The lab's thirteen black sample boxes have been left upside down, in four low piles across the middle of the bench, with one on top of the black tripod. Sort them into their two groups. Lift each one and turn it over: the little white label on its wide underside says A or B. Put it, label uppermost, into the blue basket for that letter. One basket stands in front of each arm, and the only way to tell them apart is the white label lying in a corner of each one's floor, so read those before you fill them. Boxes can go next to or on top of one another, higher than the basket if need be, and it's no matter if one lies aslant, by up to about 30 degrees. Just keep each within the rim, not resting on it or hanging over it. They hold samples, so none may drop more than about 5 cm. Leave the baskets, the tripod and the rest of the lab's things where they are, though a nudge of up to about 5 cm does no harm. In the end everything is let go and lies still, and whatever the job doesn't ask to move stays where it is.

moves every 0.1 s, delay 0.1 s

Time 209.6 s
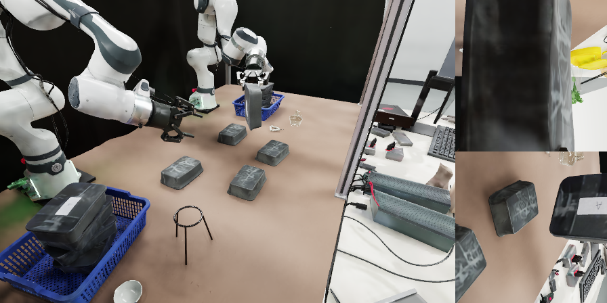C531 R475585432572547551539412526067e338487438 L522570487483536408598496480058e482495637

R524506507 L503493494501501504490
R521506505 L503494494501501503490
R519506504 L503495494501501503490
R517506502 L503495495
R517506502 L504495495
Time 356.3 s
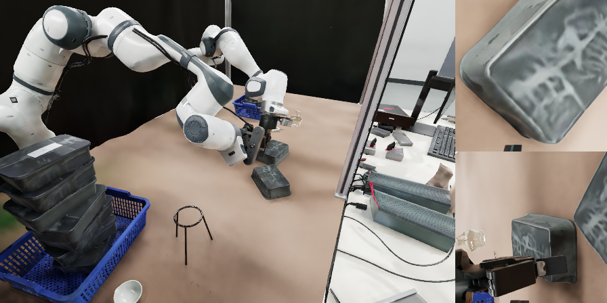C531 R523606449550550571462586466000e394516444 L536635472481590461461456419000e491538596

R482488520514515517500 L497457537499501501500
R484489519514515517500 L494458538497500502500
R486486518515516516500 L489461541495499503500
R487483519516516515500 L484463543492497504500
R488481520517517514500 L479467545489495505500
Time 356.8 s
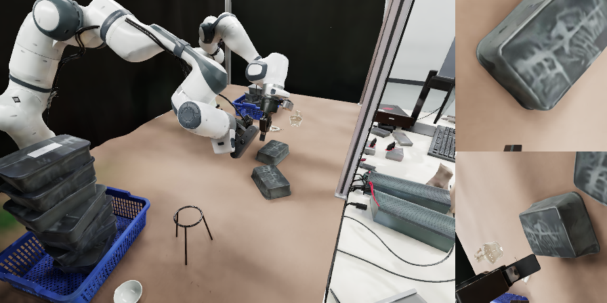C531 R520601455552550569437577492000e387510446 L535620482480588456464452420000e488521606

R489480520518517514500 L475470547487494505500
R489480521518517514500 L472472550486494505500
R489480521518517514500 L471474551486494504500
R489480521518517514500e477482496 L472474553486493504500
R488480521518517513500e477482496 L472474553487493503500
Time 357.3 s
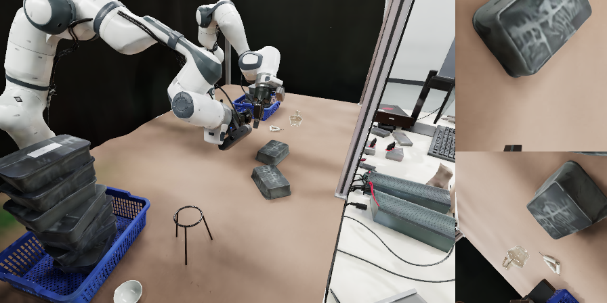C531 R519596461557548567425564518000e383506447 L528612493478578442474437426000e485507618

R488480520519516513500 L473474553487492503500
R488480519520516513500 L474474552487492502500
R488480517520516514500 L475475552486492501500
R488481518519516514500 L475476552486492501500
R488481520519516514500 L476476552487492501500
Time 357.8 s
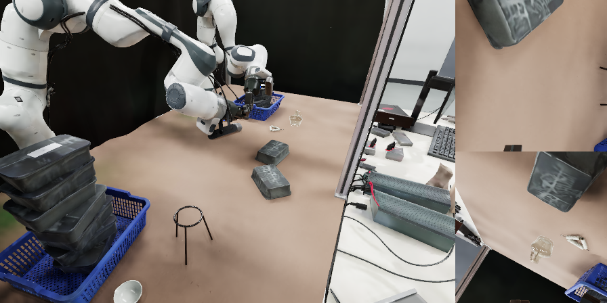C531 R518588467562544565421540548000e377501447 L518603507480563425486423438000e479495634

R488481521519515513500 L476476552487492500500
R488482520519514512500 L478476550488492500500
R488485517517513511500 L480478546489493500500
R489487513515511509500 L482480540490494500500
R490491510511508506500 L487485531492496499500
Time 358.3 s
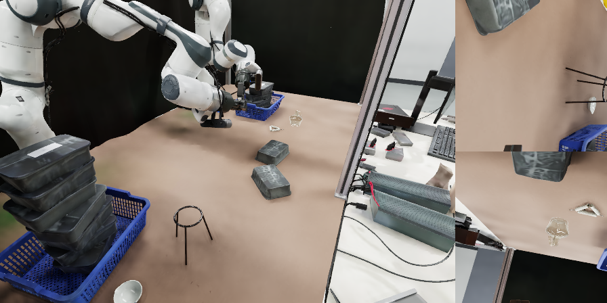C531 R517583473565541564426518564000e373499447 L511597519486553416493415447000e473490646

R490493508509506505500 L490487526493497499500
R491494508508506504500 L492489523494497499500
R491494508508506504500 L492489521494497499500
R491494509507505504500 L493490520494497499500
R491494509507505503500 L493490520494497499500
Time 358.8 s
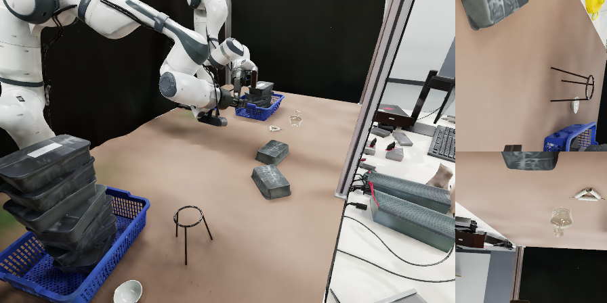C531 R517581475567540563429508570000e371498447 L508595524488548413495412453000e470488654

R491494508506504503500 L493490520495497499500
R491494507506504503500 L494490520495497498500
R491494507506504503500 L494490519495497498500
R491495506505503502500 L495491516496497498500
R491497506504503501500 L497493514497498498500
